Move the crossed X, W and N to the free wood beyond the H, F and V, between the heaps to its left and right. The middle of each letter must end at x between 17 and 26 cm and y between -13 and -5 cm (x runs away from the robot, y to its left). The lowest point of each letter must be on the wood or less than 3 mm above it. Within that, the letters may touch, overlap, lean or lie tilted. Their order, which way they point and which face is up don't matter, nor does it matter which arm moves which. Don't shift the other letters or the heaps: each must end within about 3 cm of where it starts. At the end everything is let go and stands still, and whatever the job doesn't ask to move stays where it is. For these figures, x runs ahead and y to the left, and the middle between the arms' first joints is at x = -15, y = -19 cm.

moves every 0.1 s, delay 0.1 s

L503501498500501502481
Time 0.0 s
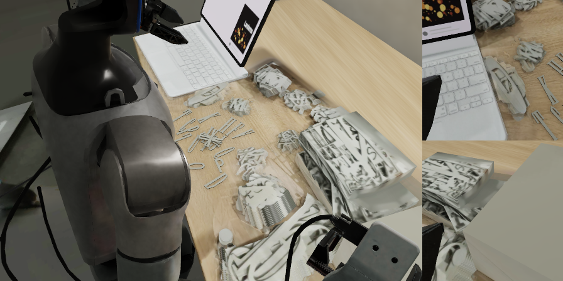C546 R555610312560531574576506435083e488614284 L489611433581558508512497401082e431609407

L506503496500502504481
L511507491500504508490
L514509486500506511500
L516515479500509515500
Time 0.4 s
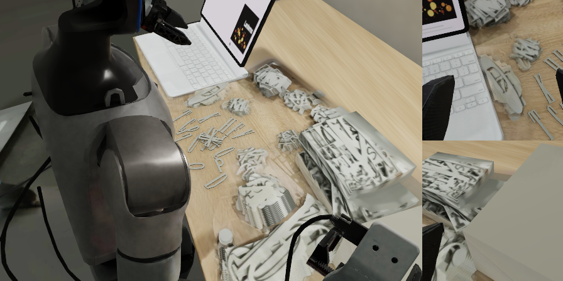C546 R555610312560531574576506435083e488614284 L491613431578563505509497400064e432608409

L517520473500510518500
L516524469501512519500
L514526467501512518500e504464519
L510519472500508514500e503468516
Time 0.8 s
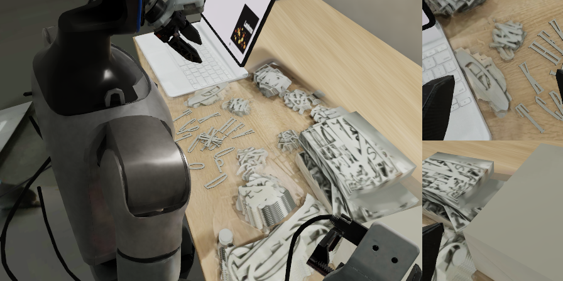C546 R555610312560531574576506435083e488614284 L497619424564576498496501400064e436602414

L509518466498509511500
L509520463499511510500
L507521470500511509500
L503525470500511510500
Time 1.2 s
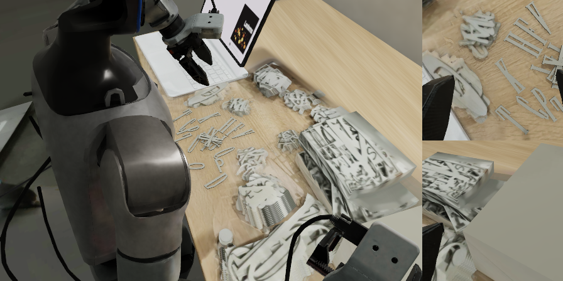C546 R555610312560531574576506435083e488614284 L501626413553585492484501401064e440595419

L504526471502512508500
L504526469502512507500
L501518480502508505500
L500515484501507503500e504497502
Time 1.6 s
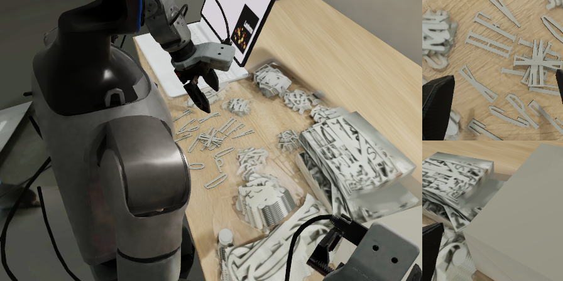C546 R555610312560531574576506435083e488614284 L502635403543589487470501404064e447597419

L501513486501507501500e501495502
L504512485500507499500
L505509488501506499500
L504507491501504499500
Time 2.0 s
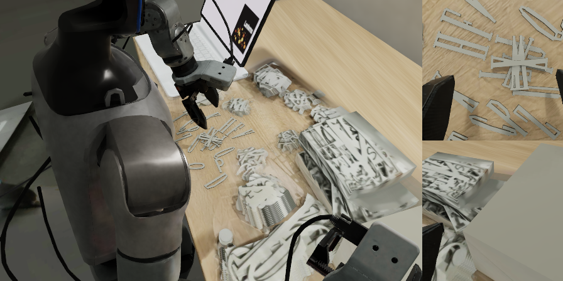C546 R555610312560531574576506435083e488614284 L501640398539591484463500407064e448597419

L504505493501504499500e503494503
L503504496e500490504
L503503496
L502504494
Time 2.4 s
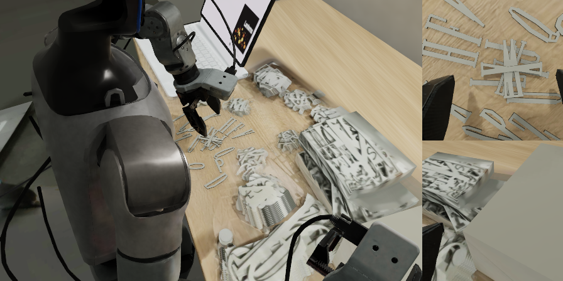C546 R555610312560531574576506435083e488614284 L502643395538591484459501409064e449596420

L503503496500501499500
L503503495e501495502
L503501497e500494502
L503499499
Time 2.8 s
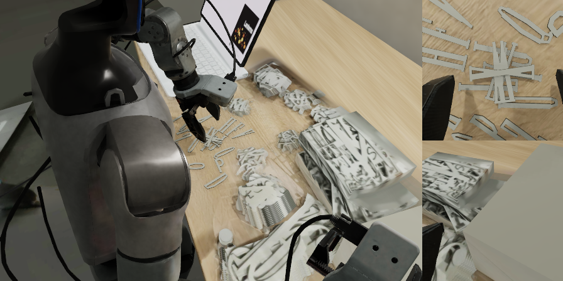C546 R555610312560531574576506435083e488614284 L501645394537591483457501410064e449596420

L503498499
L503497500
L503497501
L504497501
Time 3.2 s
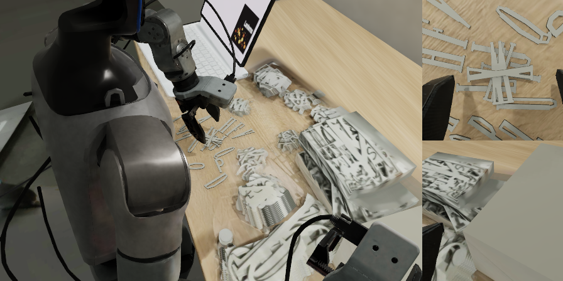C546 R555610312560531574576506435083e488614284 L501645393537591483457500410064e449595420

L504497501
L504497501
L504497501
L504497501
L504497501
L504497501
L504497501
L504497501
L504497501
L504497501
L504497501
L504497501
L504497501
L503497501
L503498501
L503498501
L502498501
L502498501
L502498501
L502503501500499498500
L501507502500498499500
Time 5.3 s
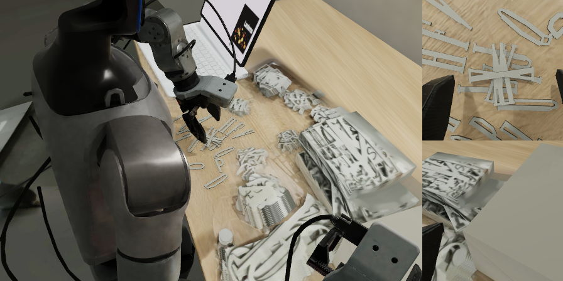C546 R555610312560531574576506435083e488614284 L502645393538591483458501409064e449596420

L501509502500497499500
L501508501
L501505501
L501505501
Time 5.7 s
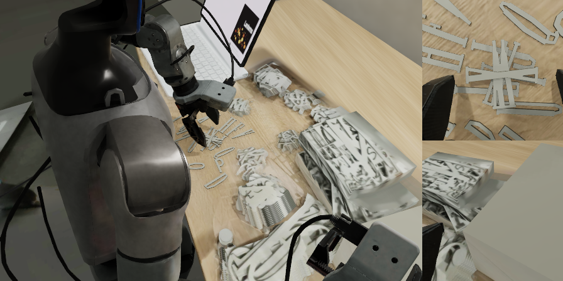C546 R555610312560531574576506435083e488614284 L501648394538591484460500408064e448597419

L501506500
L501507500
L502504500
L501503500
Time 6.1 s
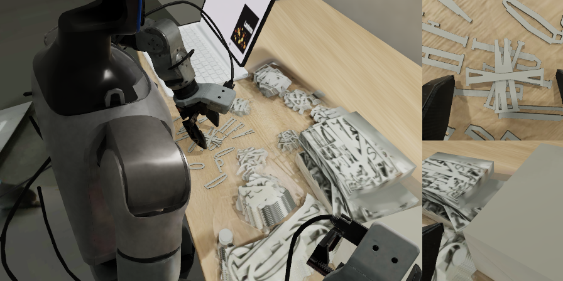C546 R555610312560531574576506435083e488614284 L501650394538591484460501408064e447598419

L501503499
L501502499
hold
hold
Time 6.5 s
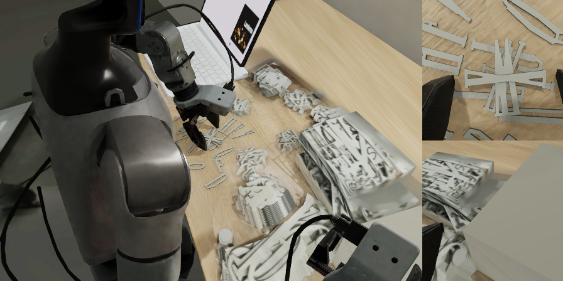C546 R555610312560531574576506435083e488614284 L501651394539591484460501408064e447598419

hold
L500500500500499499494
L500500500500499499494
L501499500500500499488
L502497500500500499488
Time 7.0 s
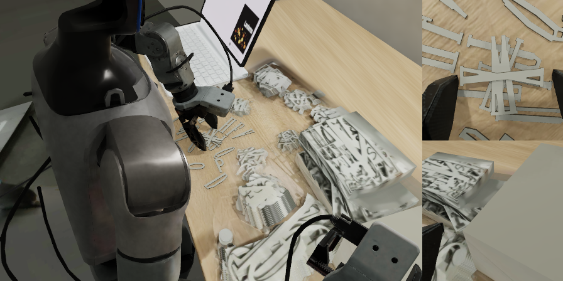C546 R555610312560531574576506435083e488614284 L501652393538591484461500408057e447598419

L502498500501500499488
L502498501501500499488
L502498500500500499494
L501498500500500499494
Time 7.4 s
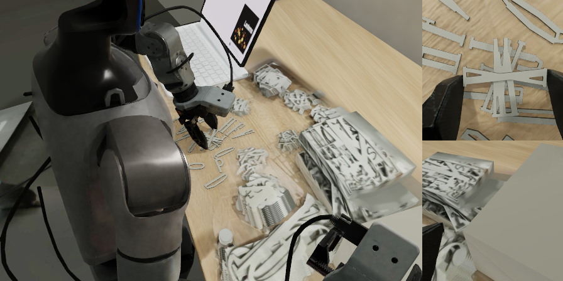C546 R555610312560531574576506435083e488614284 L501652394539591484461501408051e447598419

L501498501500500499494
L501498501500500499504
L501498501
L501498501
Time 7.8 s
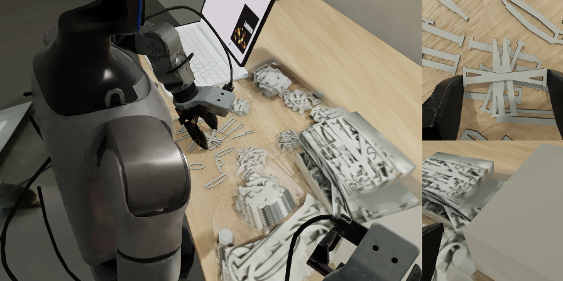C546 R555610312560531574576506435083e488614284 L501652393539591484461500408051e447598419

L501498501
L501498501
L501498501
L501498501
L501498501
L501498501
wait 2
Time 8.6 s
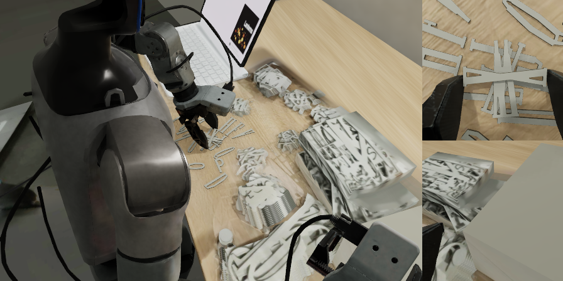C546 R555610312560531574576506435083e488614284 L502651394540590484461501408051e447598419

hold
L500496501
L501492501
L506485501500503501500
L511479503500505501500
L520480506500509501500
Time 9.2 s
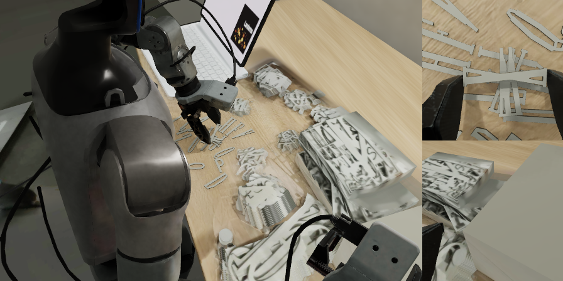C546 R555610312560531574576506435083e488614284 L504647394540590484459502409051e449596420

L526484508499511502500
L522492510501509502500
L522499510500509503500
L529500510500511502500
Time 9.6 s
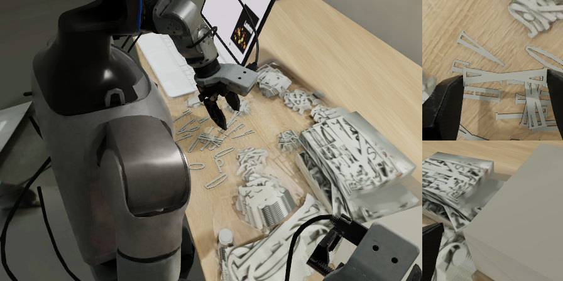C546 R555610312560531574576506435083e488614284 L512640396537590479448501415051e458592421

L536499513501513500500
L536505515501513501500
L537509516501513501500
L534510515501512500500
